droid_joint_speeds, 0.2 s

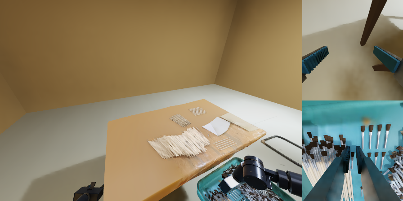R joints 144 -41 7 97 62 -69 -148, 453 -450 -216, 8 4 -100, 34 -94 -1, 12. L joints -100 -104 68 -36 40 -6 -13, 578 416 -420, 74 -1 -67, -2 -100 -1, 92. Torso joints 379. Base. Camera 141 -1 542, 90 0 -44, 0 -100 0

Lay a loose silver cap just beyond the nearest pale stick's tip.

[-0.01, 0.00, 0.00, 0.00, -0.01, 0.01, 0.00, 0.89, 0.00, 0.00, 0.00, 0.00, 0.00, 0.00, 0.00, 0.00, 0.000, 0.000, 0.000, 0.00]
